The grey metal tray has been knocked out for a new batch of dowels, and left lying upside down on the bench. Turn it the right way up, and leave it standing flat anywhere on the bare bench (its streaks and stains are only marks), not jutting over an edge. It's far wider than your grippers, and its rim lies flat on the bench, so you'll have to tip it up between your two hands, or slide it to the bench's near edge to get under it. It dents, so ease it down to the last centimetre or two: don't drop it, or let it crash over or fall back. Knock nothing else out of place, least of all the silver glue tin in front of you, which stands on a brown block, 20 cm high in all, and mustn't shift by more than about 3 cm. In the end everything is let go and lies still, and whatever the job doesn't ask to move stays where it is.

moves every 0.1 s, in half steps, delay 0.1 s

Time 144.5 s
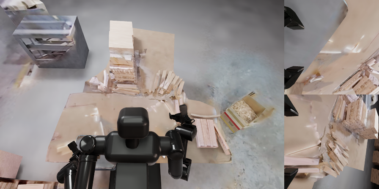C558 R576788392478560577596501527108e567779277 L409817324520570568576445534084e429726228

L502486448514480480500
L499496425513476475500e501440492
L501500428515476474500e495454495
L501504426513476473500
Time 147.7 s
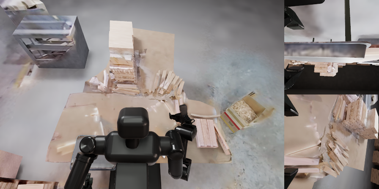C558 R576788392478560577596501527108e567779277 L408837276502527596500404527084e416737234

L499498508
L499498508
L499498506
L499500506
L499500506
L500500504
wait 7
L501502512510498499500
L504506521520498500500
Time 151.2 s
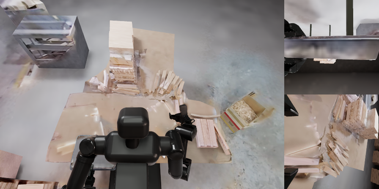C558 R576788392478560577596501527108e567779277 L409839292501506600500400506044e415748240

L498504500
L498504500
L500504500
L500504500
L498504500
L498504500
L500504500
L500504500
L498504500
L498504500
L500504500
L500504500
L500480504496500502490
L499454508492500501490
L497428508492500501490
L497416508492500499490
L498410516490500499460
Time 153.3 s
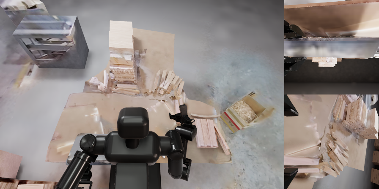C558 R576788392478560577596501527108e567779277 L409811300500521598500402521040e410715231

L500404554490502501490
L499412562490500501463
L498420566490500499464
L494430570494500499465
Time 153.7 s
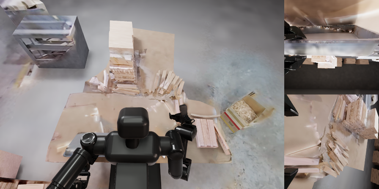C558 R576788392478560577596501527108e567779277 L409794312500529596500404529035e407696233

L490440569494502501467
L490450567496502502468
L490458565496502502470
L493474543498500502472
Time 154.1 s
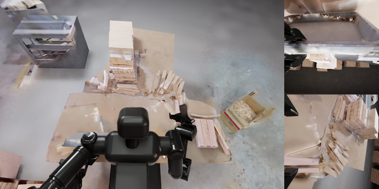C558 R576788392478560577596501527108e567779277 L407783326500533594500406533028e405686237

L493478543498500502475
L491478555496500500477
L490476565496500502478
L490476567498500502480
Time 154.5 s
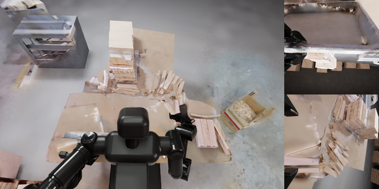C558 R576788392478560577596501527108e567779277 L406778336500535594500406535021e403686238

L488478565496500502481
L491478563494502501483e493530493
L491480561492502501485e493534493
L489476563494502501488
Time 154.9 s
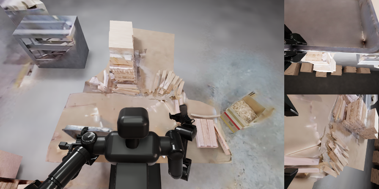C558 R576788392478560577596501527108e567779277 L404775348500542591499409542012e399689239

L491480555486502500490
L493488545476502501490
L492498537470504502491e470530513
L492502533469504504491e464542518
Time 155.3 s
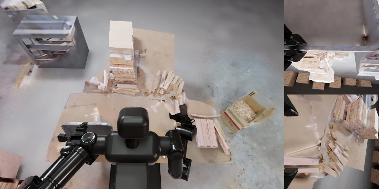C558 R576788392478560577596501527108e567779277 L401776357500557582498418557011e393694242

L490510537469502504490
L496518538470504502491
L501522546472504501491
L498528552473502503491
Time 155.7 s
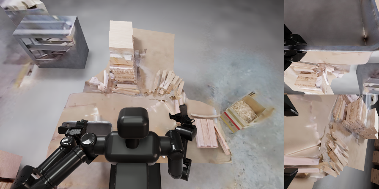C558 R576788392478560577596501527108e567779277 L399781362500577564499436577011e382703251

L501524561480502502491e431564603
L503522563484502500491e448558601
L500524564486502500491
L499526562486502502491
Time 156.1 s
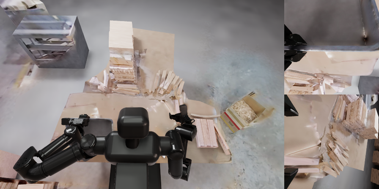C558 R576788392478560577596501527108e567779277 L400788372501587550500450587011e368713272

L497530558486500502491
L497532556486500500491e483518595
L498536550484502500491e489514589
L496536548486500502491
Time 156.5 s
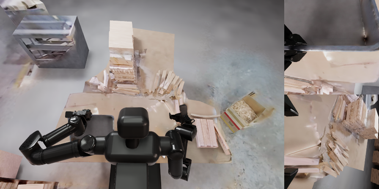C558 R576788392478560577596501527108e567779277 L400795383501592538500462592011e363717292

L496544532484500502491
L494552515482500502491
L494560499478500501491
L497568490476500501491
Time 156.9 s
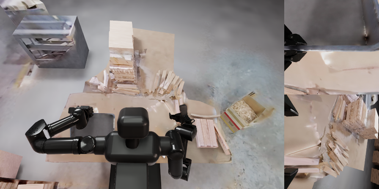C558 R576788392478560577596501527108e567779277 L400804388500596527501473596011e362716308

L500570486476498499491
L502580486474496497490e513546540
L502592480472498497490e515552542
L503592478472498499490
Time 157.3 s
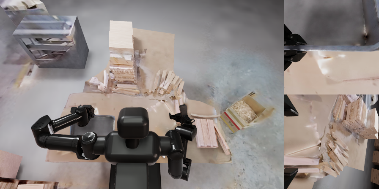C558 R576788392478560577596501527108e567779277 L399815388500599514501486599011e364720316

L498574486480498500490
L498554498488500501490
L496534496492500501490
L498530496492500501490
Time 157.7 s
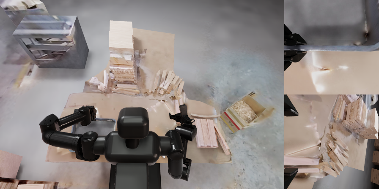C558 R576788392478560577596501527108e567779277 L400829386500600501500499600012e367728323

L498530498492500501490
L498530500494500499490e510532501
L498524498494500499490e509532493
L496520498
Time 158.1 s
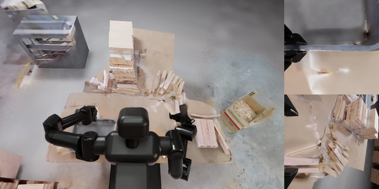C558 R576788392478560577596501527108e567779277 L400834386500600497501503600013e369732325

L498516498
L500514500498500500490
L500514500
L500512500496500500490e507524493
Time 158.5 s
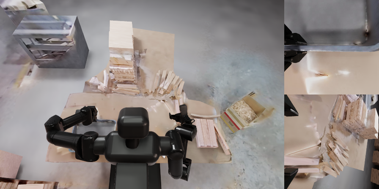C558 R576788392478560577596501527108e567779277 L399837386500600495500505600014e370735325

L500512500e507528491
L500512500
L500506498
hold
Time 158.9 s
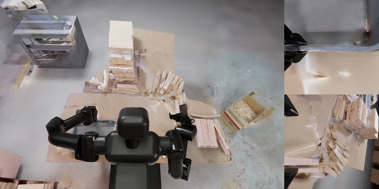C558 R576788392478560577596501527108e567779277 L399839386500600493500507600014e371738324

hold
hold
L500500500500502502524
L500500500500502502524
L500500500498500500520
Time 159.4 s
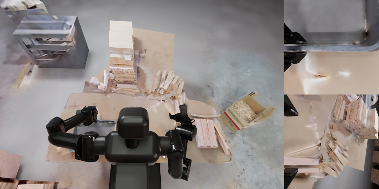C558 R576788392478560577596501527108e567779277 L399839386500600493500507600024e371738324

L498500500500500500506
hold
hold
hold
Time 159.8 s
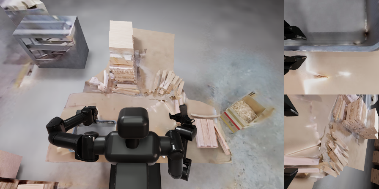C558 R576788392478560577596501527108e567779277 L399839386500600493501507600037e371738324

hold
L500480502500500500506
L500458504500500500506
L499436508502500500511
L501428508506500499508
L502418504514500500508
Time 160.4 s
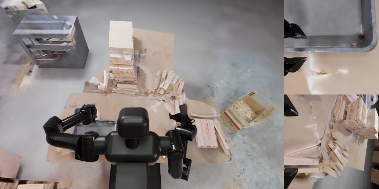C558 R576788392478560577596501527108e567779277 L399830386500600494501506600046e369734322

L500410498520500500505e473448455
L503416494522500499505
L503430492520500498500
L501460494510500499500
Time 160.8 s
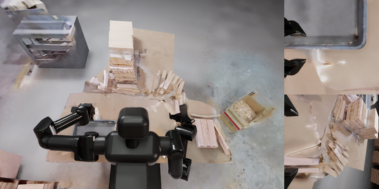C558 R576788392478560577596501527108e567779277 L399813385500600508500492600053e364724315

L500486498
hold
hold
hold
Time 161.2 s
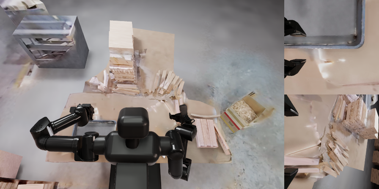C558 R576788392478560577596501527108e567779277 L399810385500599510500490599053e363720313

hold
hold
hold
hold
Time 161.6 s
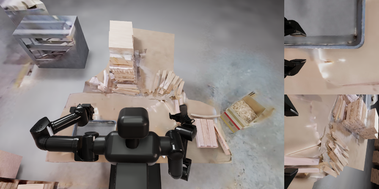C558 R576788392478560577596501527108e567779277 L399810385501599510500490599053e363720313

hold
hold
hold
hold
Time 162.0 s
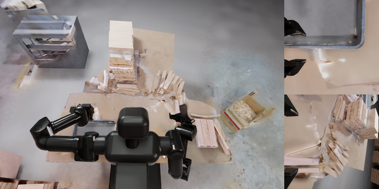C558 R576788392478560577596501527108e567779277 L399810385501599510500490599053e363720313

hold
hold
hold
hold
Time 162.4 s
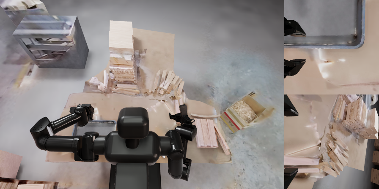C558 R576788392478560577596501527108e567779277 L399810385501599510500490599053e363720313

done
